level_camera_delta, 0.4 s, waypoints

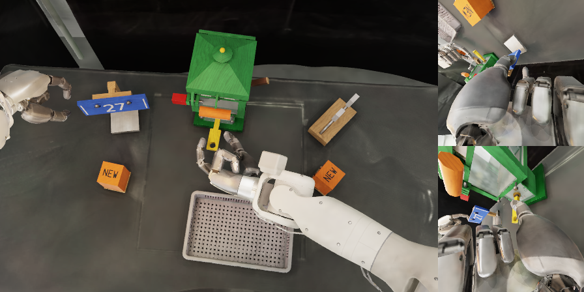R -7 849 288, -30 7 95, 95 9 30, 42, tips -52 -68 200, -49 -120 200, -25 -77 96, -5 -80 91, 13 -87 82. L -339 813 355, 33 94 5, -13 0 99, 29, tips -45 76 196, -44 113 195, -25 77 98, -4 79 93, 14 85 83. Camera 950, 0 95 30, 100 0 0

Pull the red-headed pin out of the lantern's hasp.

R500500500500500500503t500499500i500501500 L627447510505510473503t500501500i500500500
